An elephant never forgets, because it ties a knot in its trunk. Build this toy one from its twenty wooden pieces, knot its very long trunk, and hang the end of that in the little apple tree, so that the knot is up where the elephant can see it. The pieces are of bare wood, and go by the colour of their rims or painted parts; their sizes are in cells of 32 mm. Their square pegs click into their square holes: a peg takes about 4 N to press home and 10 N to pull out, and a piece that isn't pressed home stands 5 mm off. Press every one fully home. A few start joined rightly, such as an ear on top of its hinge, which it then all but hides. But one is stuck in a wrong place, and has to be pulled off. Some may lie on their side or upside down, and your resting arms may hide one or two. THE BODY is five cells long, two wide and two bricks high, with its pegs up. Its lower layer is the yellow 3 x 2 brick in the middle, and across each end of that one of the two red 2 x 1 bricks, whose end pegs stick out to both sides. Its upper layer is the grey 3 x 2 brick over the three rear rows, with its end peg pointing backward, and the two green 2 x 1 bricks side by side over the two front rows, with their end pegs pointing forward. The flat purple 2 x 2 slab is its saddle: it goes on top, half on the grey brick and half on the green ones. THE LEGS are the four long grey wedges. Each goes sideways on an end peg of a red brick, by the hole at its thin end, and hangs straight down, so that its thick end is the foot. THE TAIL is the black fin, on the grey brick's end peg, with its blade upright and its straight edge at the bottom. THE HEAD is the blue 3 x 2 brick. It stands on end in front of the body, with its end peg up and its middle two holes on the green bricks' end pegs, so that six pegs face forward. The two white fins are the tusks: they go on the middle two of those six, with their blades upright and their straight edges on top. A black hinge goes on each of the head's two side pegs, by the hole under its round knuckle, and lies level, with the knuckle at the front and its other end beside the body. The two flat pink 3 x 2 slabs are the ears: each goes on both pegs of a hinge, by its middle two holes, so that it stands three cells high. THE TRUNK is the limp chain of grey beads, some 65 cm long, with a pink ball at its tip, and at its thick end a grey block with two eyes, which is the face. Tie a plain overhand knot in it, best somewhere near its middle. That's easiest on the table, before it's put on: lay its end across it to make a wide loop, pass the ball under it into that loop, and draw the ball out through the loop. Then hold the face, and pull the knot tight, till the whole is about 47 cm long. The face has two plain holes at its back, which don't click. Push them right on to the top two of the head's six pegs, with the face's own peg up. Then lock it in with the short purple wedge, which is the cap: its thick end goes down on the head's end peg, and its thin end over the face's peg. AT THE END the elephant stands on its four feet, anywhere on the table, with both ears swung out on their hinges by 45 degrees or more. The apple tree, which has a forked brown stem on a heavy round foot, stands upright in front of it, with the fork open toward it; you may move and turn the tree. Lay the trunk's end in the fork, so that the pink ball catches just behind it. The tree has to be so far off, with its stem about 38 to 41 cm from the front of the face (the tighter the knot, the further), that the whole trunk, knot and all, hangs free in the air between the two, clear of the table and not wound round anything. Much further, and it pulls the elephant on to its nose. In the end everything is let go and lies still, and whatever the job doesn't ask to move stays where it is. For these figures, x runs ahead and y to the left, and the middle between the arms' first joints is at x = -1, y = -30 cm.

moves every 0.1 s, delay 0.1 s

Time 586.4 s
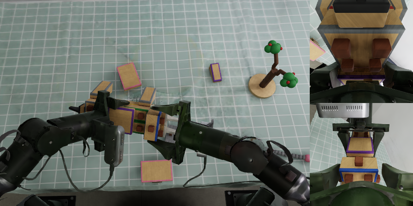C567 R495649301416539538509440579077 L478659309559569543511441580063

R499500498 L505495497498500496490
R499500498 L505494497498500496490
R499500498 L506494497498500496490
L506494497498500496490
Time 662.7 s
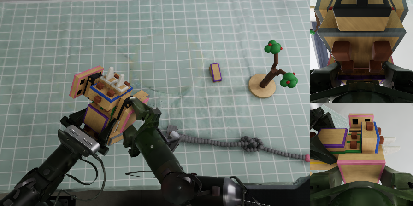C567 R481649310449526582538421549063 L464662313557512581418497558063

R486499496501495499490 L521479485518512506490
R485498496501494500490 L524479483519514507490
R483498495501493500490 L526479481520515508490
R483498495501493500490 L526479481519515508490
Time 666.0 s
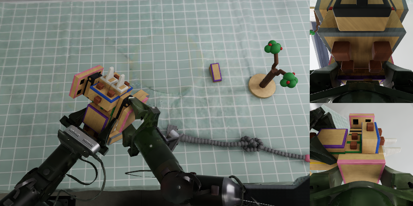C567 R480649310449526582538421548063 L464662313557512582418495558063

L505478499509503495490
L505478499509503495490
L505478499509502496490
L505478499509502495490
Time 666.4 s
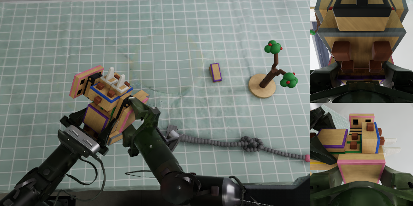C567 R480649310450526582538421548063 L464662313557512581419495558063

L504478500509502496490
L504478500509502495490
L505478499509503495490
L505478499509503495490
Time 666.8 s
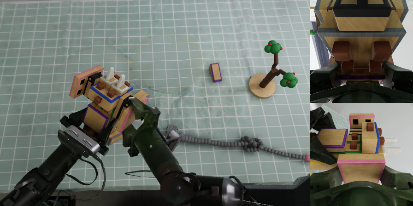C567 R480649310450526582538421548063 L464662313557512581419495558063

L505478499509503495490
L505478499509502495490
L505478499509502495490
R499500500 L505478499510503496490
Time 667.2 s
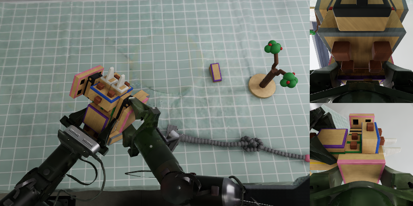C567 R480649310450526582538421548063 L464662313557512581419495558063

R499499500 L506477499511503497490
L507477498511504497490
R498499499 L507477497511504497490
R498499499500500500523 L507477498511504497490
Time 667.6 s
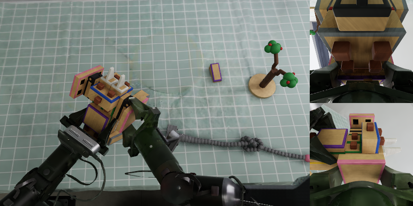C567 R480649310450526582538421548063 L464662313557512581419495558063

R498499500500500500523 L507477498511504497490
R499499501500500500519 L507477498511504497490
R501501503 L507476498511504496490
R502501504 L507476497511503496490
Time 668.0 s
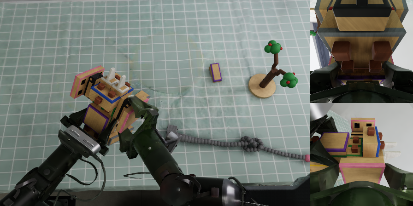C567 R479648309448526581538421549085 L464662313557512581419495558063

R502501504 L507475497511503496490
R502501504 L506475498512503496490
R502500504 L506474498512504497490
R502500503 L507474498512504496490
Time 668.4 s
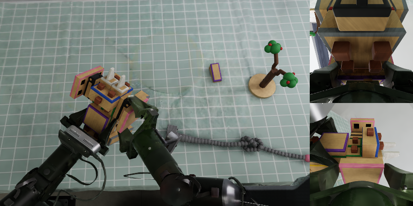C567 R479648309448526581537421549085 L464663313557513581419495558063

R502497498 L507473497512504496490
R502494493 L507473498512504496490
R503488484501502500500 L507473498512503496490
R505482477 L507473498512504496490
